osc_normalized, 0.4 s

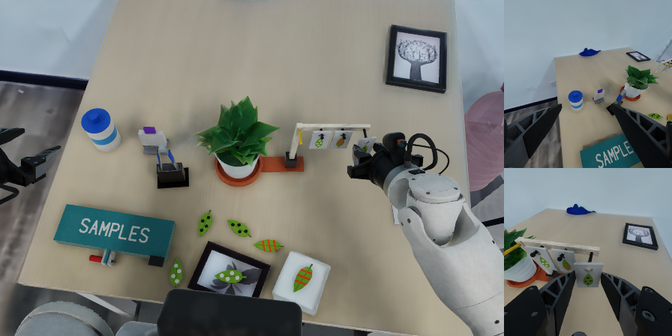R 484 -207 170, 75 29 -60, 33 -94 -6, 37. L 356 415 285, 77 -29 -57, -34 -94 1, 80. Camera 20 -25 988, 43 6 -90, 13 -99 0

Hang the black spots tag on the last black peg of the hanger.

[0.027, 0.005, -0.005, -0.001, 0.002, 0.001, 0.23, 0.000, 0.000, 0.000, 0.000, 0.000, 0.000, -1.00]
